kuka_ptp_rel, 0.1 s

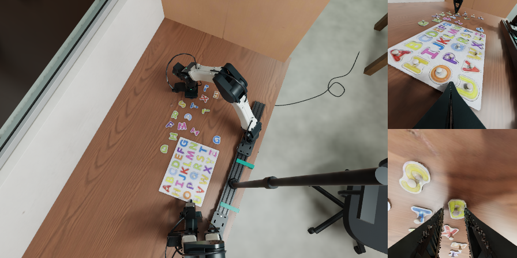R joints -16 126 87 -52 0 -38, 381 -370 19, 0 0 -100, 37 -93 0, 37. L joints 26 94 9 -12 62 89, 155 165 19, 34 -81 -47, -89 -44 13, 0. Camera 166 119 1115, 11 -27 -96, -92 -39 0

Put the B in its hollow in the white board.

R: PTP_REL {A1 -0.01, A2 0.12, A3 0.15, A4 -0.26, A5 -0.09, A6 0.02}
R: GRIP(32.1)
L: PTP_REL {A1 -0.11, A2 -0.05, A3 -0.04, A4 0.14, A5 0.01, A6 -0.18}
